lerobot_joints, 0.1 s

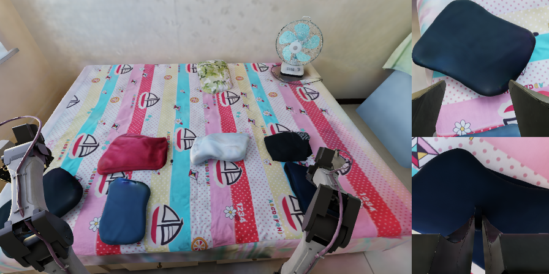R joints -32 113 79 -18 17 21, 389 -566 72, 35 -56 -75, -85 -52 -1, 9. L joints 27 114 119 -59 -40 -40, 381 574 257, 12 78 -62, 99 -16 -1, 85. Camera -58 -37 894, 68 -4 -73, -7 -100 -1
{"right_j1.pos": -32.2, "right_j2.pos": 112.7, "right_j3.pos": 78.7, "right_j4.pos": -17.6, "right_j5.pos": 16.6, "right_j6.pos": 21.1, "right_grip.pos": 11, "left_j1.pos": 26.9, "left_j2.pos": 113.6, "left_j3.pos": 119.2, "left_j4.pos": -59.0, "left_j5.pos": -39.9, "left_j6.pos": -40.0, "left_grip.pos": 97}

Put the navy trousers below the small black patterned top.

{"right_j1.pos": -32.3, "right_j2.pos": 112.9, "right_j3.pos": 78.1, "right_j4.pos": -17.9, "right_j5.pos": 17.3, "right_j6.pos": 20.9, "right_grip.pos": 0, "left_j1.pos": 26.9, "left_j2.pos": 112.4, "left_j3.pos": 118.4, "left_j4.pos": -58.6, "left_j5.pos": -40.0, "left_j6.pos": -39.8, "left_grip.pos": 98}
